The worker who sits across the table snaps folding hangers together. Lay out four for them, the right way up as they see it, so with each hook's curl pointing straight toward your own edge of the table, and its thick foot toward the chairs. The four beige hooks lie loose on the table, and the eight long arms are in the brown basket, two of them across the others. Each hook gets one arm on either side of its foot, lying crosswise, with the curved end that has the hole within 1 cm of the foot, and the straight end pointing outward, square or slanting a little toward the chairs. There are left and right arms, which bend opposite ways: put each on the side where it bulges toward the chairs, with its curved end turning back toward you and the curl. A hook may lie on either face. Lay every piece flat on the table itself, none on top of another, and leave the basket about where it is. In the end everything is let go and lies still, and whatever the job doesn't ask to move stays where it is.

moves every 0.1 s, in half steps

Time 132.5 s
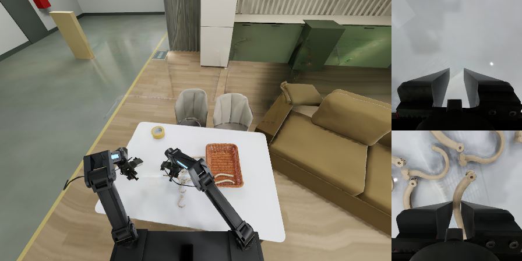C549 R464754370484598492466487407012 L397736359500600498422501563021

R492516508504502499490
R489514510
R492514508
R492512506504502499490
R494506507
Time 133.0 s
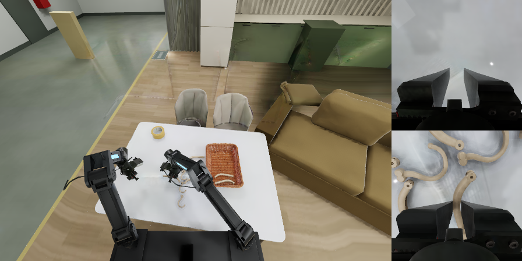C549 R463757370484598492465487407012 L397736359500600498422501563021

R496502509
R496500509
R496500507
R498500508
R496500507
R497500505
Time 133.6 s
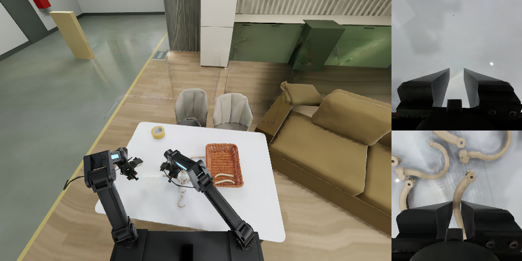C549 R463757371484599493465488407012 L397736359500600498422501563021

hold
hold
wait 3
R500506502
R500512502500502500490
R500516502
